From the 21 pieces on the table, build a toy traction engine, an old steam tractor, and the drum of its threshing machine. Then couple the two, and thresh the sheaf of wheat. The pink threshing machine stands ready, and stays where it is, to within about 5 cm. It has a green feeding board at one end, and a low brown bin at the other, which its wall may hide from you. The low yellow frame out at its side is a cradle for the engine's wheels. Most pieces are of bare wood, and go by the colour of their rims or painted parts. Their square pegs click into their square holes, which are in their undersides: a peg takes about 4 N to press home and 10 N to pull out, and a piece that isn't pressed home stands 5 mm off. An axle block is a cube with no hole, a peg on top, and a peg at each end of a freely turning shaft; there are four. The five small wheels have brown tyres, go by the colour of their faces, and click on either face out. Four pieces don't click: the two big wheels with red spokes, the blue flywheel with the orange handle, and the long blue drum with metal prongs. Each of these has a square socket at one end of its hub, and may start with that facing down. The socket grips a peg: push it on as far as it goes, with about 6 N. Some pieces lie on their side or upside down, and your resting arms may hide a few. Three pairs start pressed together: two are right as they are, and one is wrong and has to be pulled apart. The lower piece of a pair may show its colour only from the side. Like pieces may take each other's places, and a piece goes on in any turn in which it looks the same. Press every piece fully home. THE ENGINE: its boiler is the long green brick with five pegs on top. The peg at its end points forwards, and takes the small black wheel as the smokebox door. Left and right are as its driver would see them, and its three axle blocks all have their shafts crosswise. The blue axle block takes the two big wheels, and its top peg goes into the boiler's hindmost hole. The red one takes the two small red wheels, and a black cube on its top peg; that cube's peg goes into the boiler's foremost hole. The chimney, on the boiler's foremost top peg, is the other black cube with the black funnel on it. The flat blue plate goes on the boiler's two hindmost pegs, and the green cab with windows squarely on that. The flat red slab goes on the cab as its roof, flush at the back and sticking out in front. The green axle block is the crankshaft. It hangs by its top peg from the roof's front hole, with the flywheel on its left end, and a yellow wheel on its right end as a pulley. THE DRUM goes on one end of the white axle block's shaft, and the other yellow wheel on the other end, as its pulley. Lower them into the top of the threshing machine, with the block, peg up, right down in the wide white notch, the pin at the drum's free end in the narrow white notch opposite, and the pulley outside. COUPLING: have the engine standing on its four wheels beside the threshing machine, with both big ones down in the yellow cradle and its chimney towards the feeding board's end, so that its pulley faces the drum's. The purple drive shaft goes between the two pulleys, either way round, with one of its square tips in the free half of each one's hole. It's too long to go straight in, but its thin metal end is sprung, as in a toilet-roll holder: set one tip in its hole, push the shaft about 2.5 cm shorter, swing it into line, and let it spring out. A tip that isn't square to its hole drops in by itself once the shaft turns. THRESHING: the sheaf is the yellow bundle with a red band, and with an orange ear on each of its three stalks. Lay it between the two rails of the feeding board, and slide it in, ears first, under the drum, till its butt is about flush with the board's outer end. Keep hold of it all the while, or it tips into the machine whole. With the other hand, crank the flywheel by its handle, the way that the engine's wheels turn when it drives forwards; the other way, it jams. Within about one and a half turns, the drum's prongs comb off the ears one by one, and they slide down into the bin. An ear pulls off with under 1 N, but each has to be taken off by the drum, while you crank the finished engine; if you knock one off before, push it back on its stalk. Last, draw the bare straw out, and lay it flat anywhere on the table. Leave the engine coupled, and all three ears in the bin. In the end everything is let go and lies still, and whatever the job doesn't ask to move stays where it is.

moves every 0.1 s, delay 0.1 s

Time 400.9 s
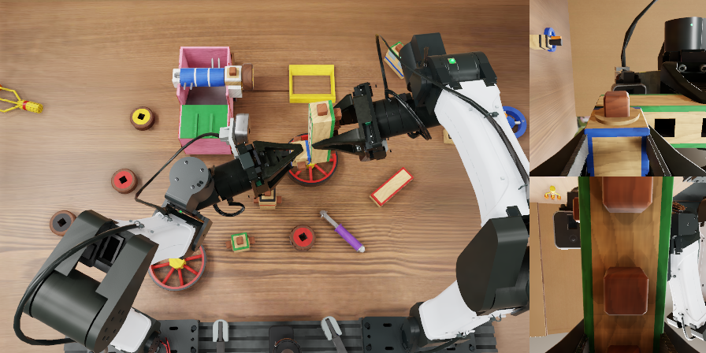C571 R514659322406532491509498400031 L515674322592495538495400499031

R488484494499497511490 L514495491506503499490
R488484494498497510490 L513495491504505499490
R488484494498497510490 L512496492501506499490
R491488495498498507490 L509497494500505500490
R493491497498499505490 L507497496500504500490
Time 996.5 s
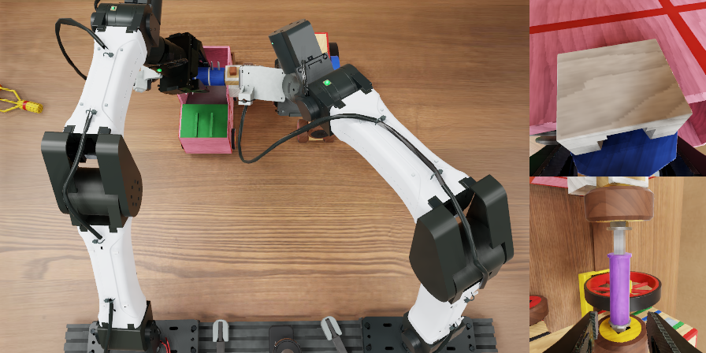C571 R506684361479580557504443582033 L471696369548586516503481598048

L501495501
R509492507497497500500 L498490500
R518482514494495500500 L494486500
R522469524494493502500 L491481500
R514474528498493504500 L493480504504500499500
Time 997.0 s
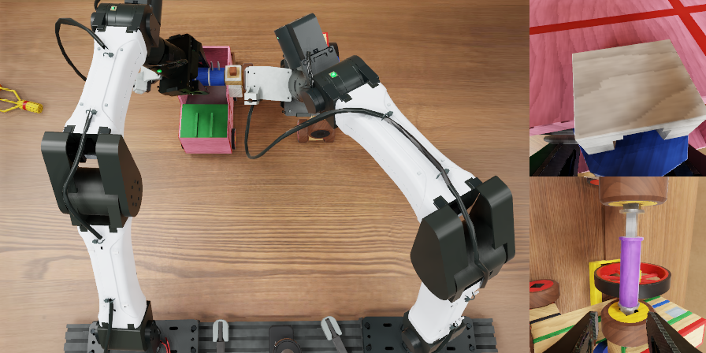C571 R511681360480584551502448586033 L471696368548587514503482598048

R516488521495491504500 L491478503504501499500
R522497514490488504500 L489476503505501499500
R528493515489487505500 L487474503505500499500
R533492516491487509500 L480473504506500501500
R532494512492486511500 L473470504506500503500
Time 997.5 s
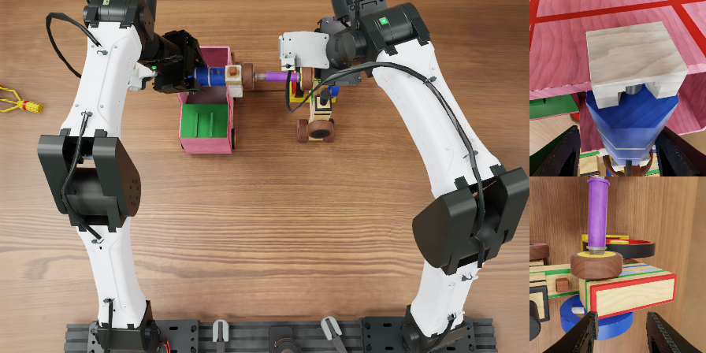C571 R524673365475589539498459591033 L469692367548587513504483598048

R528499508491486512500 L470470506507501504500
R528504506492487515500 L463481512510501510495
R528507505493487518500 L459495515511502515495
R523508504495489517500 L461502513509502515500
R522511505497490520500 L457504513509502518500
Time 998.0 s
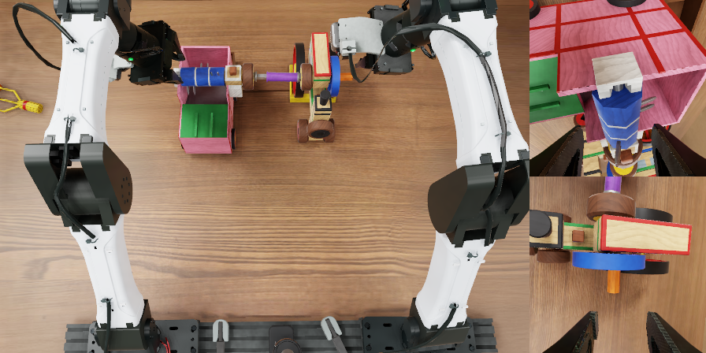C571 R540673364461589523494472596033 L459686367540590517506479598044

R522515503497491522500 L453506514509502520500
R517515502497493520500 L459506510507502518500
R515528503497495521500 L456510507505502519500
R510539501496495523500 L453511506504502521500
R507536502497496521500 L458508505504501519500
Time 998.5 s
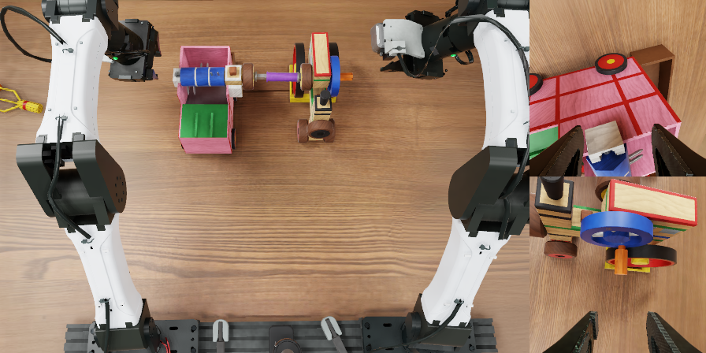C571 R550678364443580518495475597033 L445690372521595524513473595044

R495535504498497517500 L457506504503501519500
R482535505500498514500 L457505503503501519500
R474538502498498512500 L455504504504501519500
R477525498497498510500 L450506502503501521500
R484509499497499508500 L447504501502500523500
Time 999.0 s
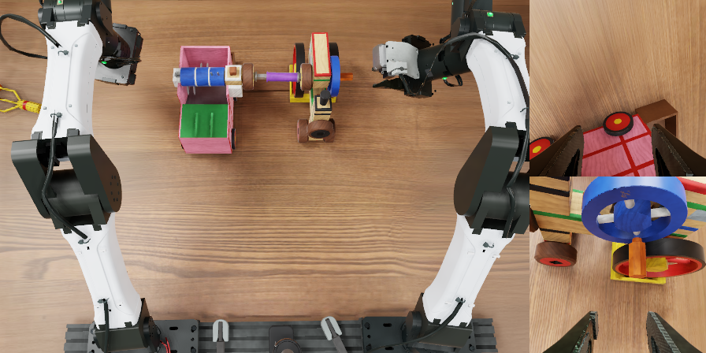C571 R548693365432572516497475597033 L432697375501596527520473594044

R492502501499500507500 L454498499502500520500
R496501503499500506500 L453497498502500521500
R496501502499500505500 L450499497501500523500
R497500502500500505500 L455495496501500520500
R497501502499500504500 L452492494501499521500
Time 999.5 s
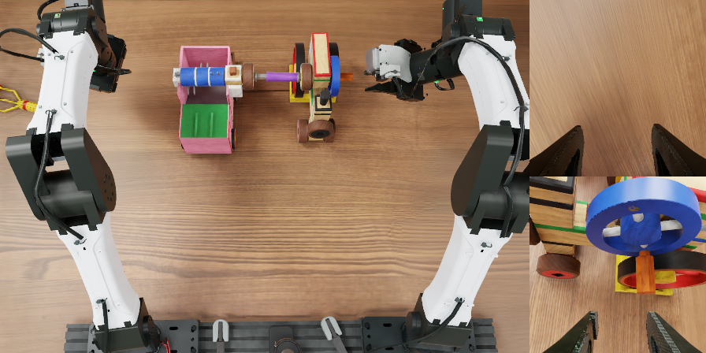C571 R546693364430569515497476597033 L417704375479594527526478594044

R499503502499500503500 L449492493501499523500
R500504502 L455490492500499520500
R501504502 L453488489499498521500
R501503502 L450487490500498523500
R501501502 L454487489499498521500
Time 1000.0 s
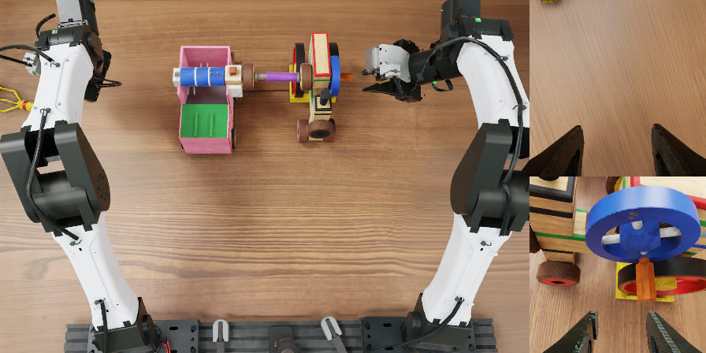C571 R545694364427567514498477597033 L402710374459587526530486594044

R501499502 L453488486497497520500
R501499502 L452489486498497521500
R501498502 L453493485497497520500
R501498502 L464491485496497515500
R500499501 L469491490497498511500
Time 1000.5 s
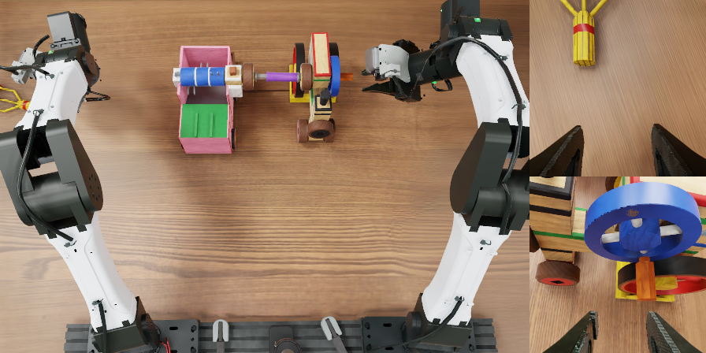C571 R545694365427567514498477597033 L388714370441577522529495595044

L472495494499499509500
L473501494498499508500
L475504492497498506500
L479505493497498505500
L482507494497499505500
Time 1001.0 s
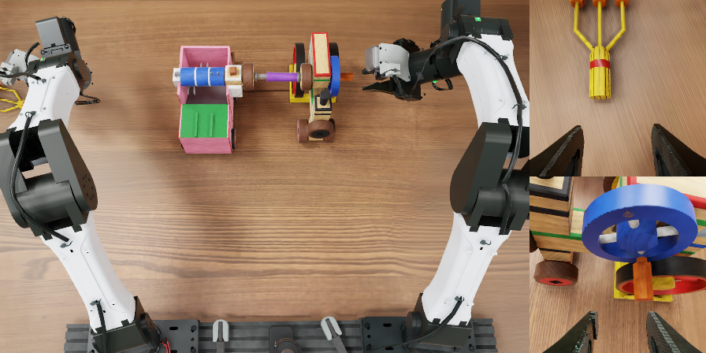C571 R545694365427567514498477597033 L380714370435573522529497596044

L483506494497499504500
L483506494497499504500
L482505494497498504500
L483505494497498504500
L485503494498498504500
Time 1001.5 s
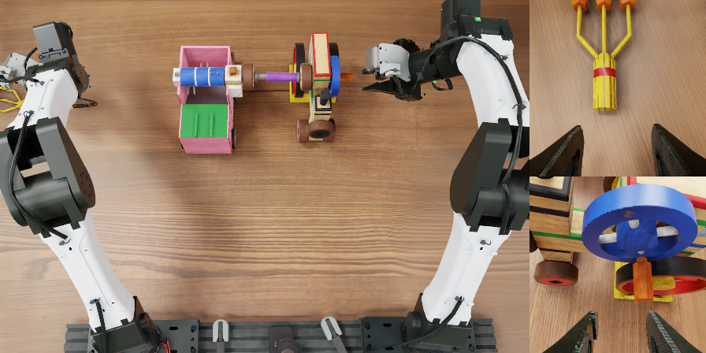C571 R545694365427567514498477597033 L377717369433571521529499596044

L487500496499499503500
L489498495498499503500
L490498495498499503500
L490498495498499503500
L490498495498499502500
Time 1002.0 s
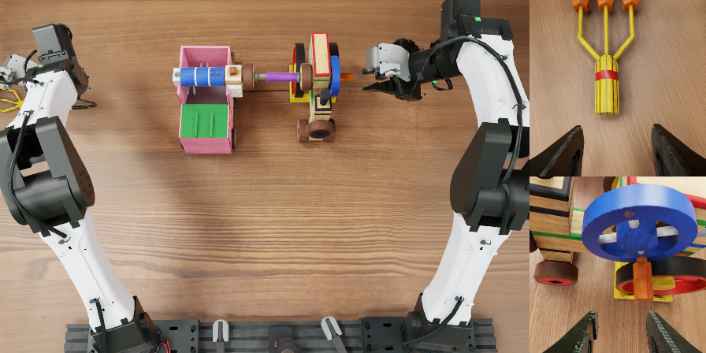C571 R545694365427567514498477597033 L376717369432571520529500596044

L491499496
L494499498
L498499500
hold
hold
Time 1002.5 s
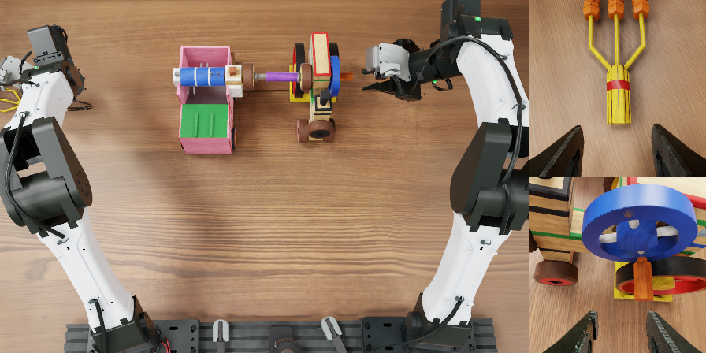C571 R545694365427567514498477597033 L373717368431570518528502596044

hold
L494505503
L488511505501499500500
L488509505
L487507506
L487500510504500501500
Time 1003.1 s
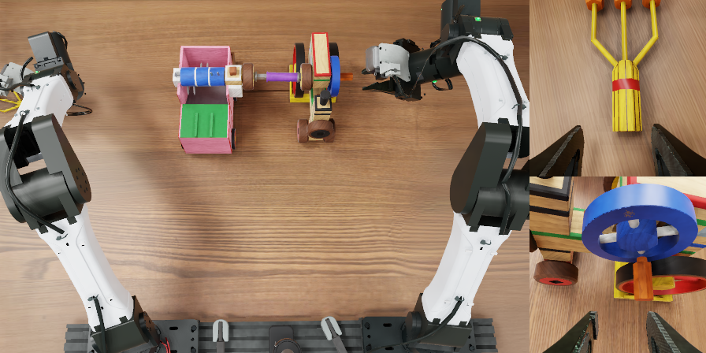C571 R545694365427567514498477597033 L371723367431571516527505596044

L488497512505500501500
L490499510504501501500
L491499509503501500500
L492499509
L493498508
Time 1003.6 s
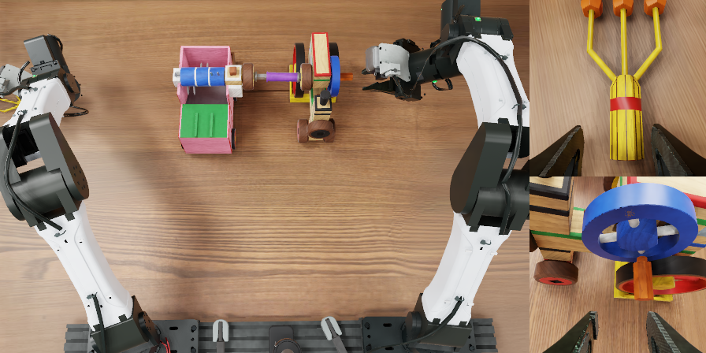C571 R545694365427567514498477597033 L367725368430570516526504596044

L493498509503501499500
L493498510504501499500
L493498510504501499500
L496497509504501499500
L498495510504501499500
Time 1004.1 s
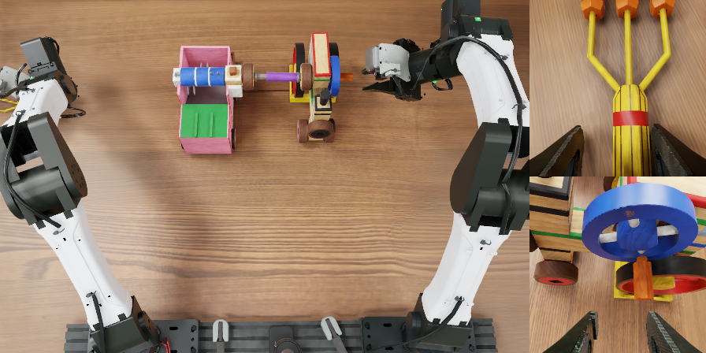C571 R545694365427567514498477597033 L365727368430569516526504597044

L499495509504501499500
L499495509503501499500
L499495509503501499500
L499495509503501499500
L500496506503501499500
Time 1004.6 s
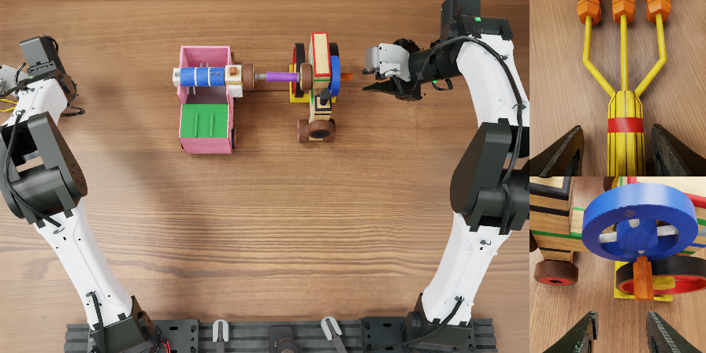C571 R545694365427567514498477597033 L364727369429569517526503597044

L501498503
L500498502
L500498501
L500498501
L499498500
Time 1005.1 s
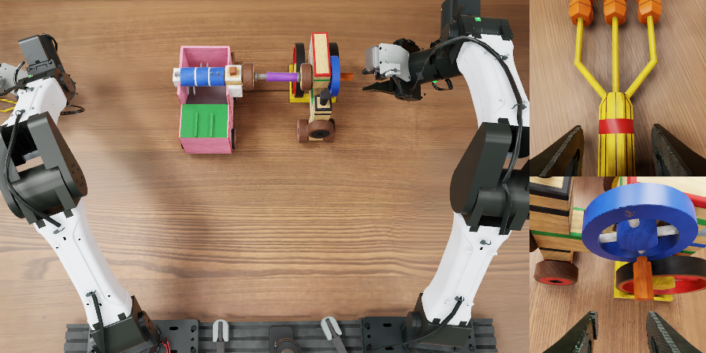C571 R545694365427567514498477597033 L365727371430570518527501596044

L499498500
L500498500
hold
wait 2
L500499500500500500460
L500499500500500500460
